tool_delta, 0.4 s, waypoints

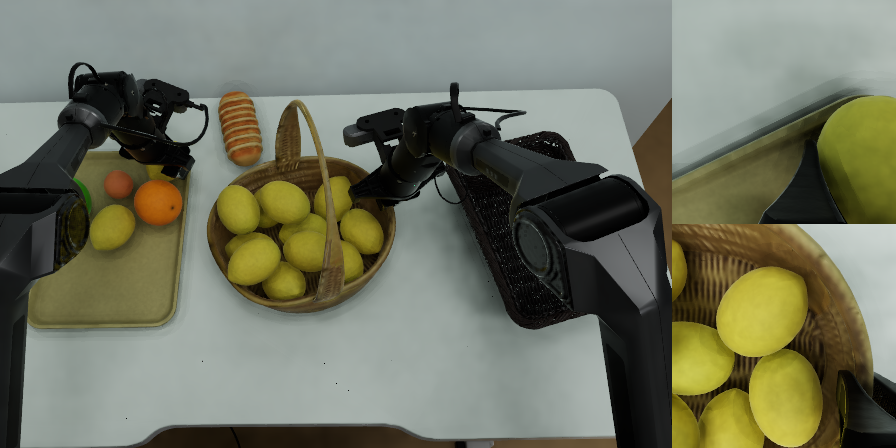R 95 781 457, -14 98 10, 92 9 39, 8. L -257 823 545, 12 98 19, 90 -2 -43, 54. Camera 849, 2 88 47, 100 -2 0

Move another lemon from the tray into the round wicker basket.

R491502503500496500494 L505533386473498459486
